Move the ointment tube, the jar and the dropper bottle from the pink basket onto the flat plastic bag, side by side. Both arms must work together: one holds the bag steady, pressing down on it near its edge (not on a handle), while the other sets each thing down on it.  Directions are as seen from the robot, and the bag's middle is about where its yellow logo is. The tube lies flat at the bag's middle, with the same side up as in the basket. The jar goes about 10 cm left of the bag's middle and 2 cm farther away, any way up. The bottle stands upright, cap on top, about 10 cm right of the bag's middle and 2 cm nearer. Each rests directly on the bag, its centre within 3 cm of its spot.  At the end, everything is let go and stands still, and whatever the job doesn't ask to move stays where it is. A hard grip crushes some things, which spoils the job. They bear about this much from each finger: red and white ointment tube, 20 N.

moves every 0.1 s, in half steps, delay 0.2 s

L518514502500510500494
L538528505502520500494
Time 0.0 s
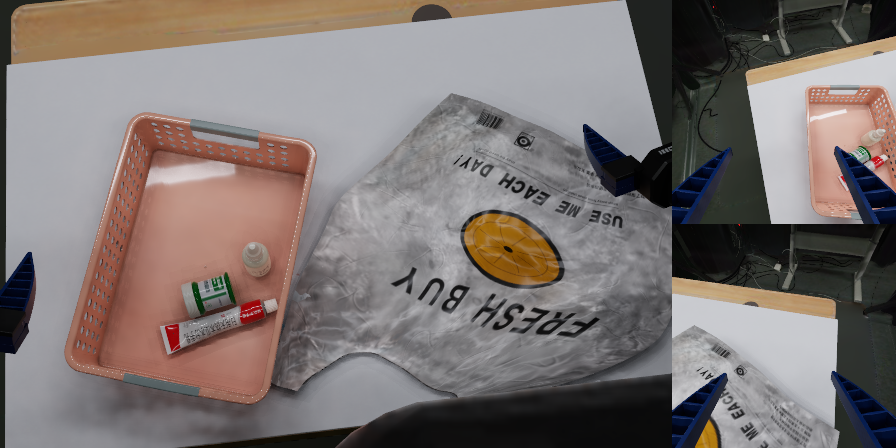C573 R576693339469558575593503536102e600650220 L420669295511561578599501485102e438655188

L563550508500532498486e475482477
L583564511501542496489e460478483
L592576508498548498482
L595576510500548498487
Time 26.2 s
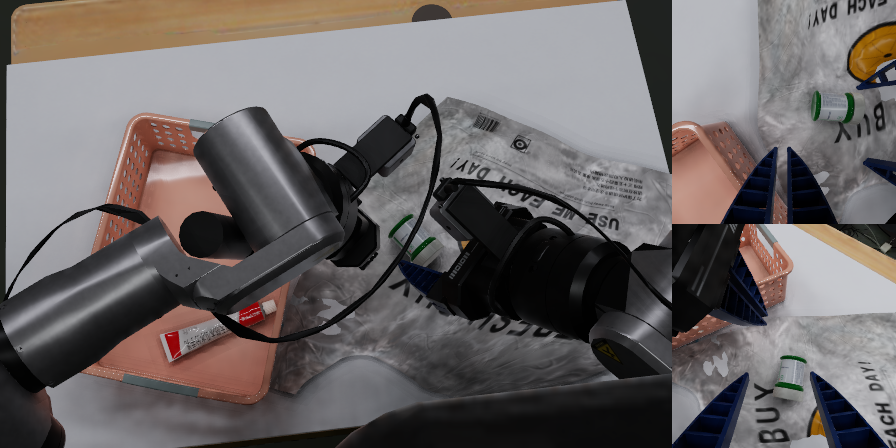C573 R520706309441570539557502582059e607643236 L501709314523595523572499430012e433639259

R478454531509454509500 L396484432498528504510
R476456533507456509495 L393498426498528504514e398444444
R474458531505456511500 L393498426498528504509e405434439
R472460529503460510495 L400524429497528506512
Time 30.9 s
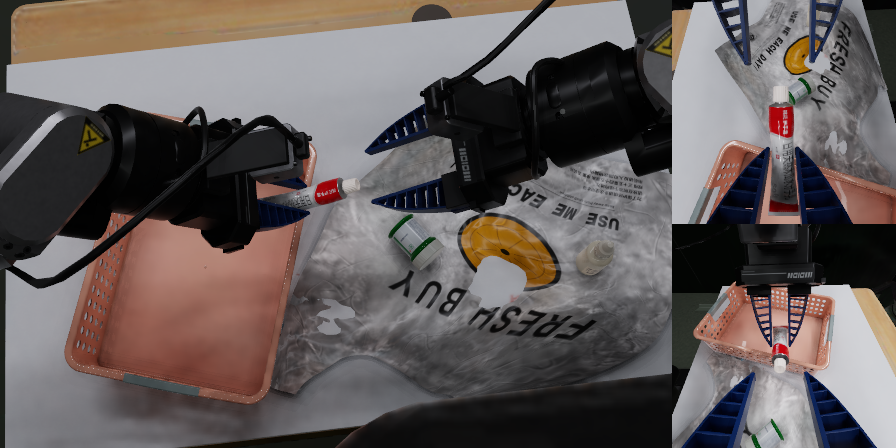C573 R508683317417555490489500599048e600630269 L490696316567574508511500401025e414632253

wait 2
R484510498500500500495
R468520496500500500495
R458526495500500500493
R456530494500500500495
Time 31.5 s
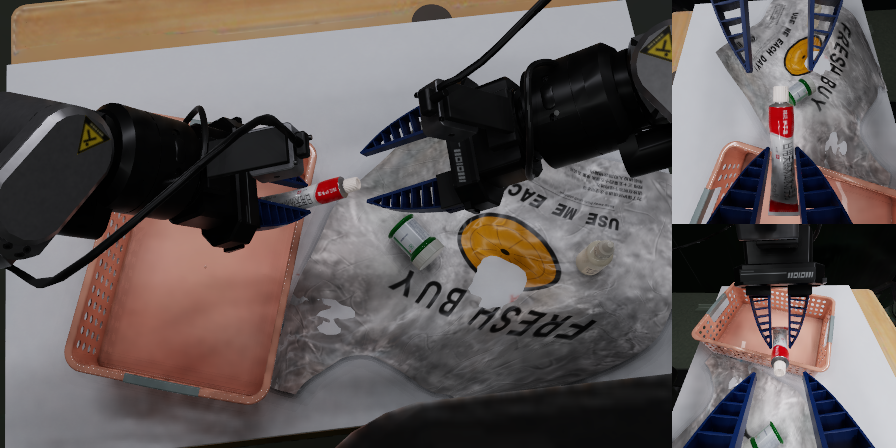C573 R506684317417555491488500599045e599631270 L491696316567574508511500401025e414632253

R460526495500500500494
R468522496
R484512500498500500493
R494506499498500500493
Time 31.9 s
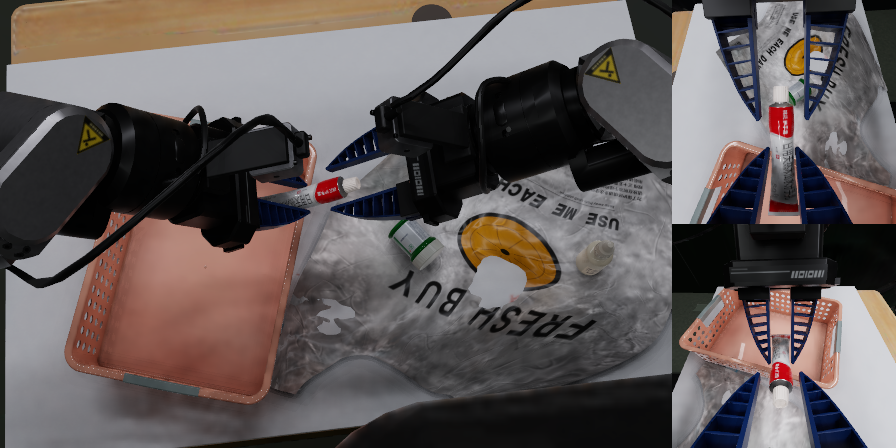C573 R497689316417555491488499599037e593634270 L490696316567574508511500401025e414632253

R500502500500500500493
R500502498500500500493
R500502498500500500493
R500502498500500500493
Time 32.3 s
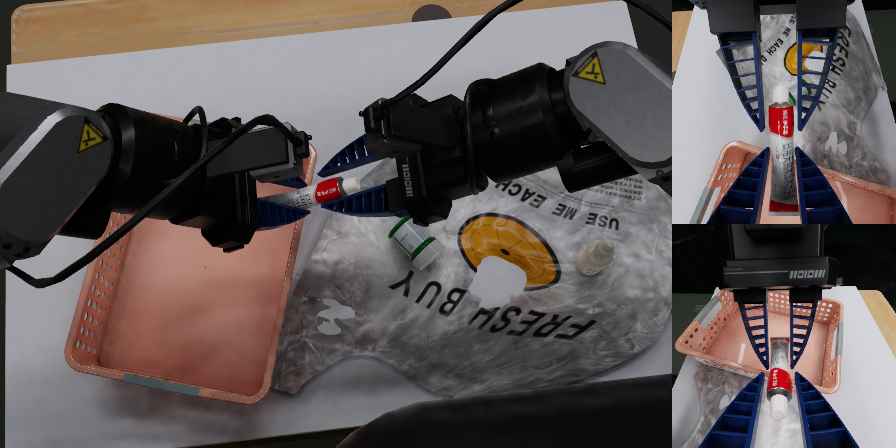C573 R496690316417555490488500599028e592635271 L490696316567574508511500401025e414632253

R500504500500500500493
R500502500500500500493
R500502500500500500493
R502502500500500500495
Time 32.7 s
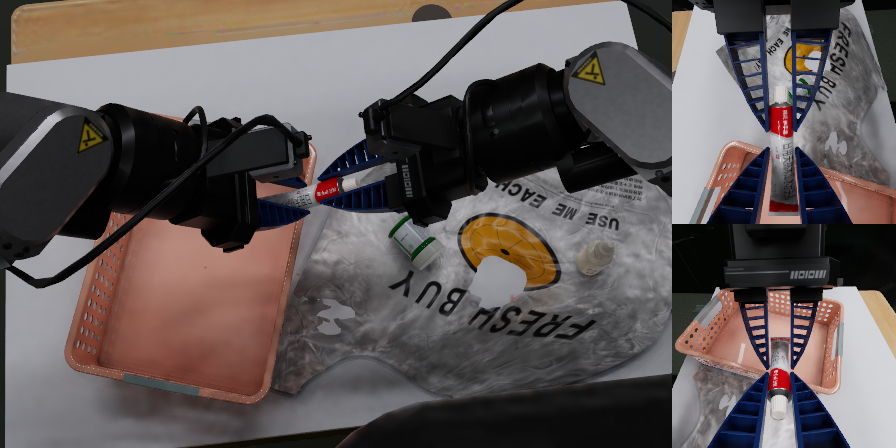C573 R496690316417555490488500599020e592635271 L490696316567574508511500401025e414632253

R502502500500500500495 L500500500500500500520
R502502500500500500506 L500500500500500500520
R521506495499514504500 L485482494500500500513
R542512487499528510500 L469464488
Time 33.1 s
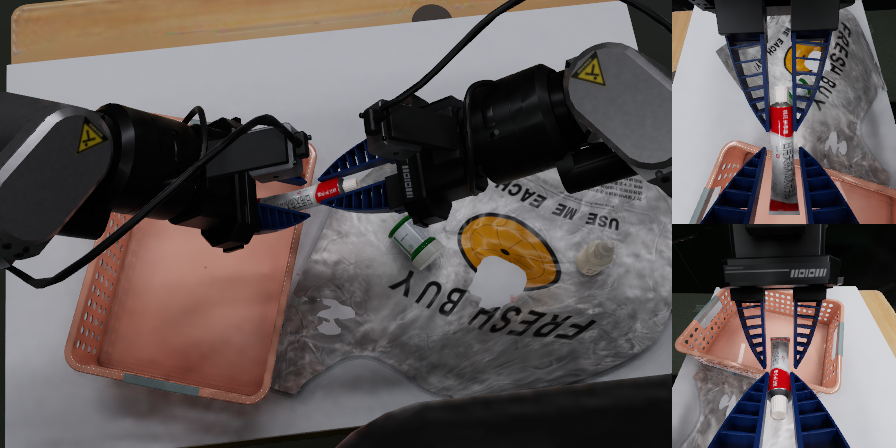C573 R496690316417555490488500599020e592635271 L490696316567574508511500401032e414632253

R578528476500544514500 L489488458499492506496
R597532470502556518500 L522522426499486510495
R610540462501562520500 L553562463493474521493
R610538460503564521500 L566582523490458531493
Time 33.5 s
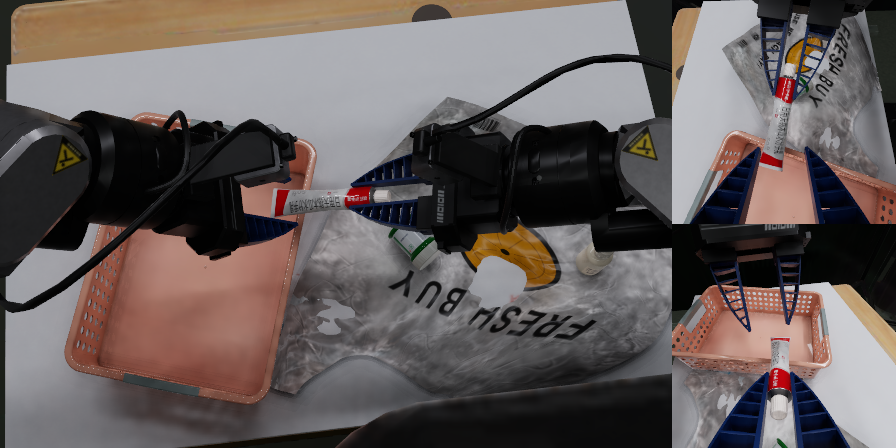C573 R506693315413548512513498599020e603639253 L488692311565575511517500401043e411630250

R612540462505564521500 L582580553492456531493e615552561
R612540464507564521500 L578584552488456531493e641550561
R613544468508568517500 L569582545485460526493
R613548466508568515500 L559578540485466522493
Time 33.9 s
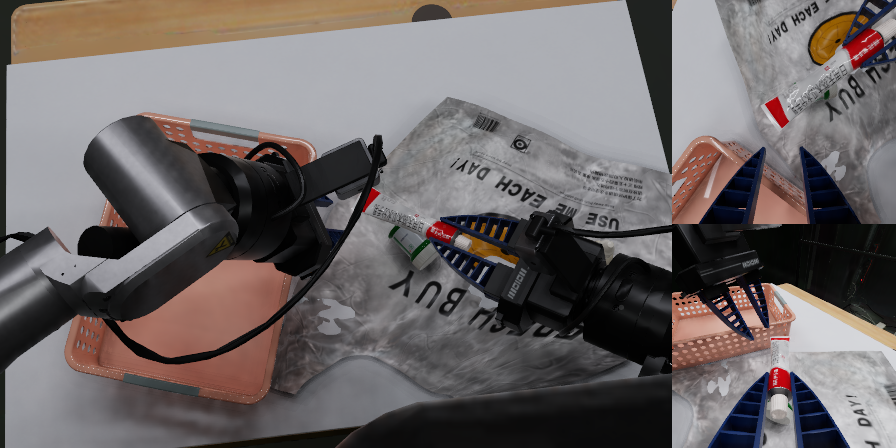C573 R528700308421532552554498584020e605645217 L500709315542588522547499412033e424637255

R590562473501552508500 L526560519492482513493
R569576481492538499500 L500544498499496504493
R533552492491520495500 L481532488500500502493
R510530497489506494500 L480526479498500502493
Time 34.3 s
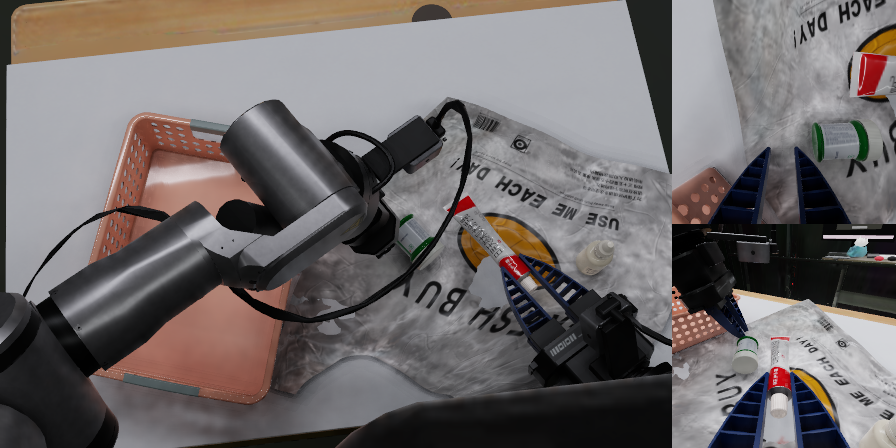C573 R547711303446525580583499556020e584649194 L509722321527594522564499423023e445641262

R500514502489500494500e546488504 L487512490500500500493
R500508502489500493500e556484505 L495506495500500500493
R492510497489496493500 L496504498500502502494
R494508497489496493500 L496504498500502502495
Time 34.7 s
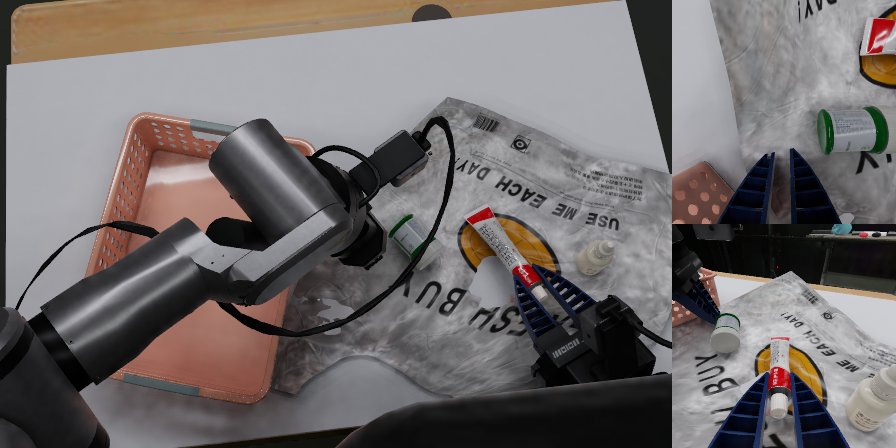C573 R551718302453534582587500550020e585648194 L507726319527594522564499423012e444642260

R496510499489498493500 L498504498500500502495
R496508501489498493500 L499504496500500502495
R496508501489498493500 L497502496
R496508501491496491500 L499502496
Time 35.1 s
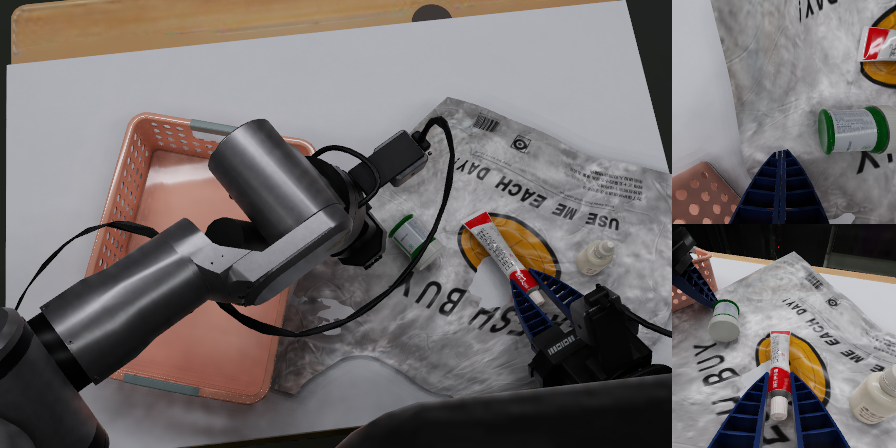C573 R551721302455544578587501550020e595645196 L507726319527594522564500423000e444642260

R494510501491496493500
R494510501489498493500 L498502498500500500506
R494504501495498495500 Le495492505
R494502499 Le495492505
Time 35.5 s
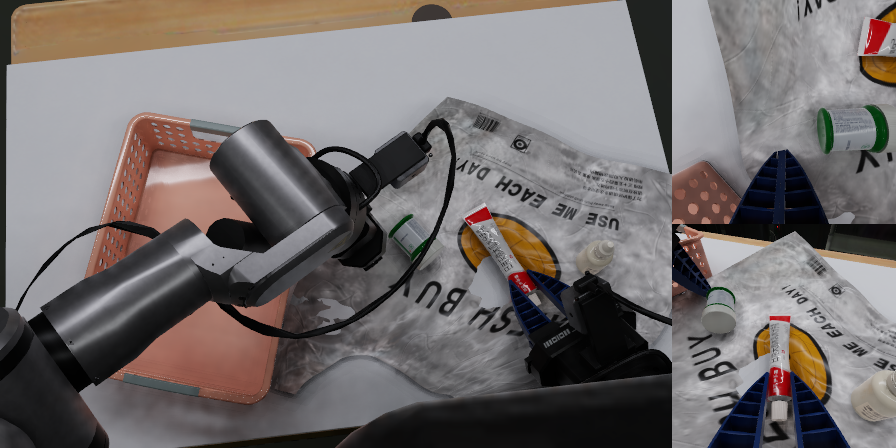C573 R551723302457551574587501550020e605642203 L507726319527594522564500423000e444642260

R496502498
hold
hold
L496502498
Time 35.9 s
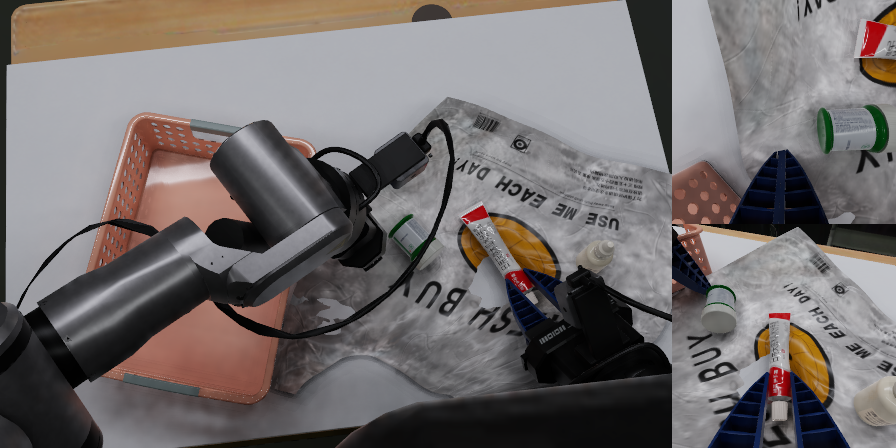C573 R550723302457554573586500551020e610640208 L507726319527594522564500423000e443641261

L495504495
L495504495
L496504498
L496504498
L496504498
L496504498
L496504498
L496504498
L496504498
L496504498
L496504498
L496504498
L496504498
L496504498
R502500498498500500522 L496504498
R502500498498500500522 L496504498
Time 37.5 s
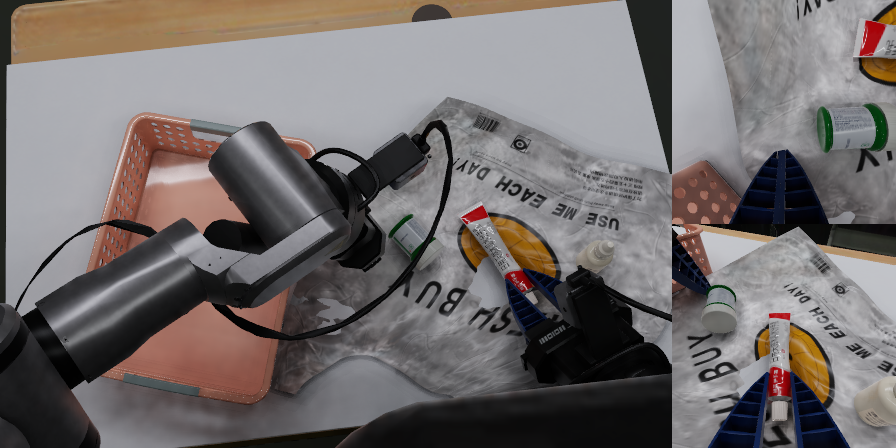C573 R550723302457554573586500551020e610640208 L507726319527594522564500423000e443642260

R499466504502500500514 L496504498
R497436506 L496504498
R496402501500492500500 L491482495
R494378499500484500500 L487462490
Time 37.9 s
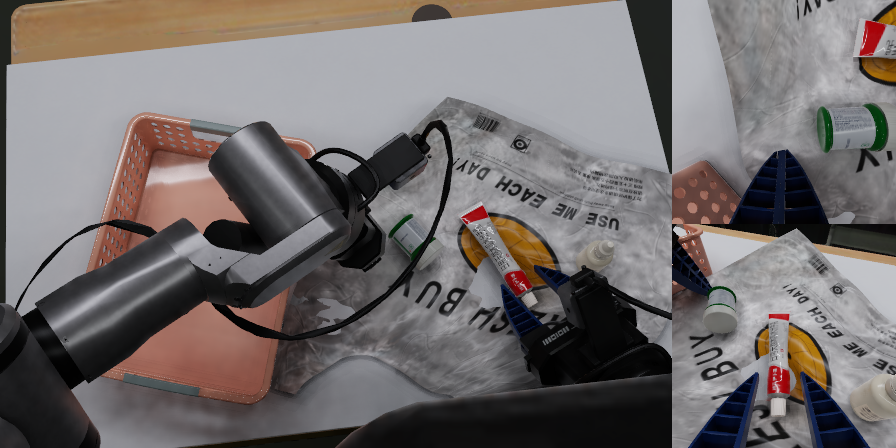C573 R551720301458554573587500550041e614636210 L507726319527594522564500423000e442641260

R494390503502482498500 L487430494
R496418499502484498500 L487406494
R498456500500490500500 L488414500
R500484500e510480515 L494432503
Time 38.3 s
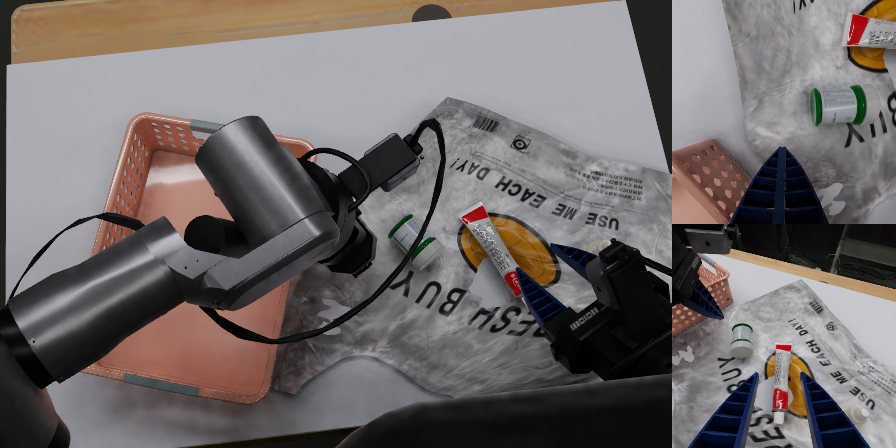C573 R550701302452554569583500556041e626622219 L503720315525595520564499423000e438640260

L498462504
L503482508
L503492506
L503492506
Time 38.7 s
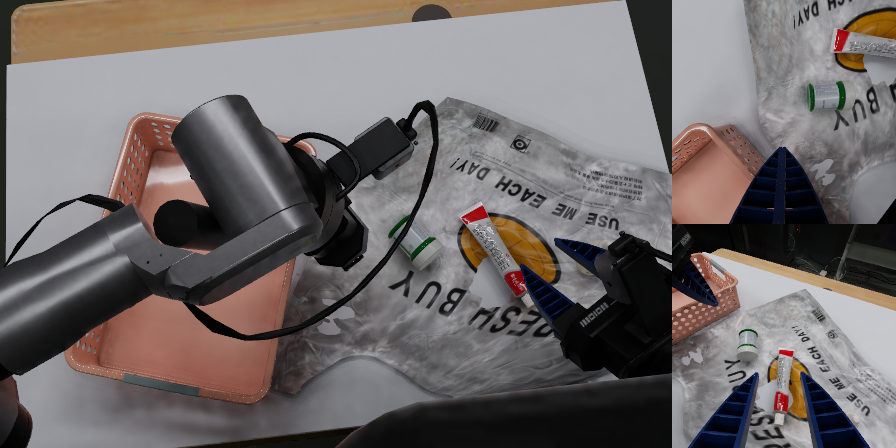C573 R550696301449554567580500560041e629616222 L501708314526594521564500423000e432636261

L503492506
L503492506
L503494506
L503496504
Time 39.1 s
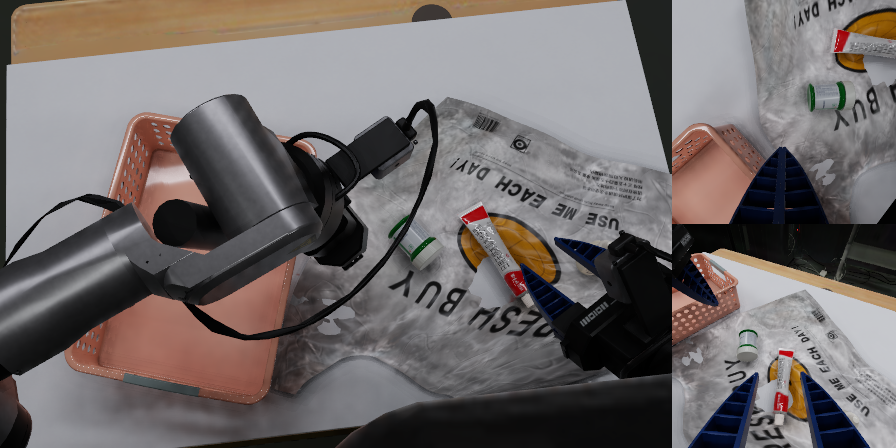C573 R550696302449554567580500560041e629616222 L501707315526594521564500423000e431636261

L502496502
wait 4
L500500500500500500540
L500500500500500500540
L500500500500500500527
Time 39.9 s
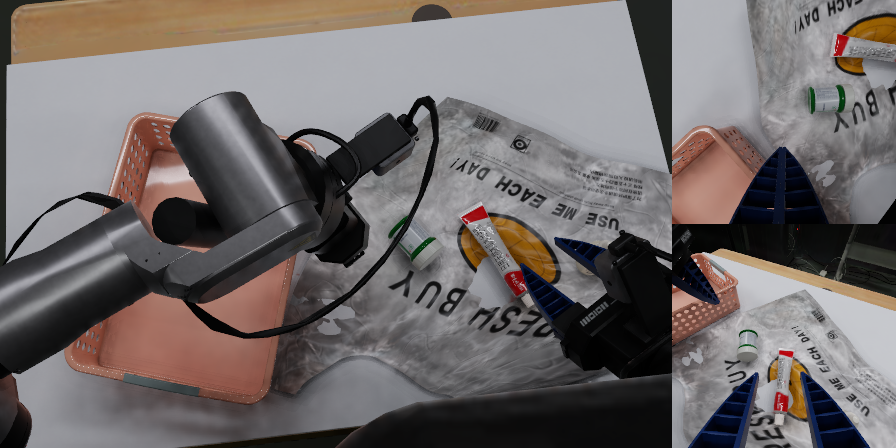C573 R550696302450554567580500560041e629616222 L501707315526594522564500423006e431636261

L500500500500500500508
hold
hold
hold
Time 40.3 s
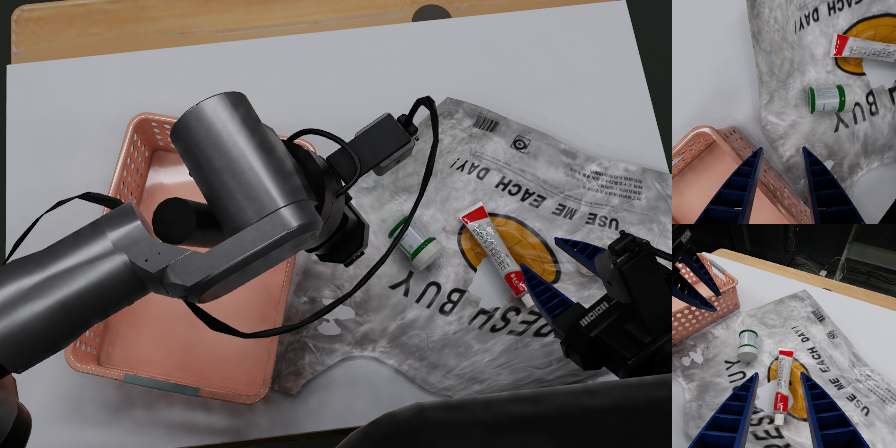C573 R550696302450554567580500560041e629616222 L501707315526594522564500423039e431636261

hold
hold
hold
hold
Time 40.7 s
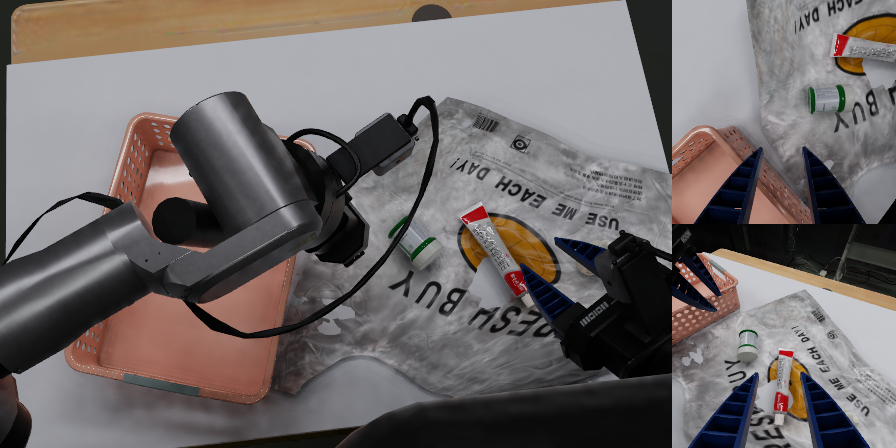C573 R550696302450554567580500560041e629616222 L501707315526594522564500423039e431636261

hold
hold
hold
hold
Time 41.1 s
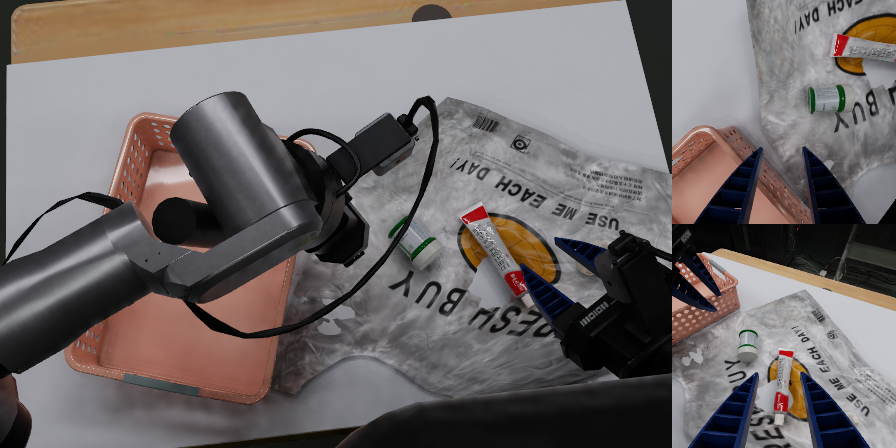C573 R550696302450554567580500560041e629616222 L501707315526594522564500423039e431636261

hold
hold
hold
hold
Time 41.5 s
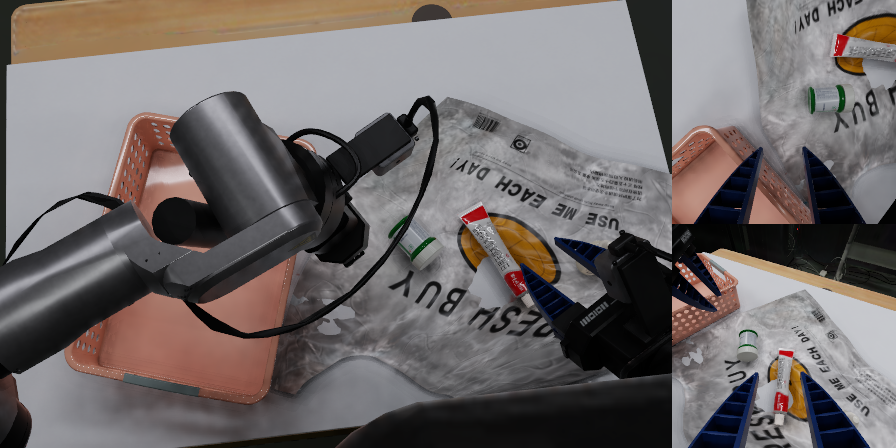C573 R550696302450554567580500560041e629616222 L501707315526594522564500423039e431636261

done
